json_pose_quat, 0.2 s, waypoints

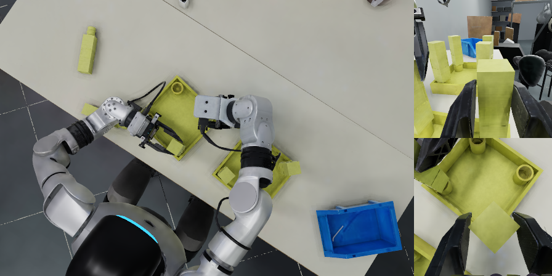R 317 36 114, -27 51 -82, 88 47 0, 42. L 208 57 111, 3 -100 8, -100 -3 -2, 31. Camera 228 -22 1043, 4 3 -100, 55 -83 0
{"right": {"position": [0.317, 0.036, 0.114], "rotation": [0.260, -0.490, -0.818, -0.155], "gripper": 0.042}, "left": {"position": [0.208, 0.057, 0.111], "rotation": [0.508, 0.483, -0.478, 0.530], "gripper": 0.031}}

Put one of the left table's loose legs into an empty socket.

{"right": {"position": [0.316, 0.035, 0.109], "rotation": [0.260, -0.494, -0.816, -0.151], "gripper": 0.000}, "left": {"rotation": [0.507, 0.483, -0.478, 0.530], "gripper": 0.000}}
